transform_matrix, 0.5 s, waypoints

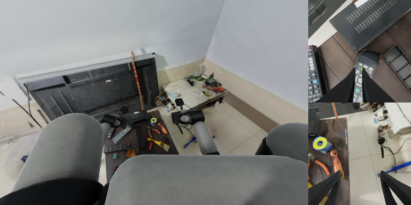R 502 -97 174, 60 14 -79, 24 -97 0, 60. L 506 265 84, 47 -19 -86, -37 -93 0, 10. Base. Camera 63 59 755, 70 0 -71, 0 -100 1
right matrix: 0.765 0.239 0.598 0.502 0.191 -0.971 0.144 -0.097 0.615 0.004 -0.788 0.174; gripper: 0.060
left matrix: 0.803 -0.368 0.470 0.506 -0.315 -0.930 -0.189 0.265 0.506 0.004 -0.862 0.084; gripper: 0.010
base: 0.000 0.000 0.000

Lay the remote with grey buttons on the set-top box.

right matrix: 0.761 0.242 0.601 0.502 0.194 -0.970 0.145 -0.096 0.619 0.006 -0.786 0.174; gripper: 0.061
left matrix: 0.722 -0.546 0.424 0.472 -0.467 -0.837 -0.284 0.279 0.510 0.007 -0.860 0.070; gripper: 0.063
